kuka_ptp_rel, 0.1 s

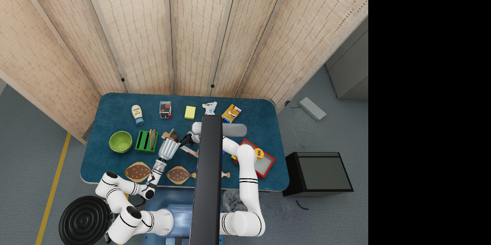R joints 89 -84 33 -59 101 48 -82, 430 42 163, -23 92 -31, 60 -11 -79, 63, tips -32 63 139, -36 140 137, -30 80 72, -46 84 67, -64 89 60. L joints -41 -100 -9 -103 73 85 78, 415 86 199, 48 -33 -81, 66 -47 58, 33, tips 34 76 135, 39 125 133, 32 81 71, 49 85 65, 65 90 57. Camera 4 31 1297, 45 -1 -89, 2 -100 2

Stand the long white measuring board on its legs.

R: GRIP(38.4)
L: PTP_REL {A1 -0.32, A2 -0.53, A3 -0.33, A4 0.93, A5 -0.51, A6 -0.48, A7 -0.52}
L: GRIP(29.8)
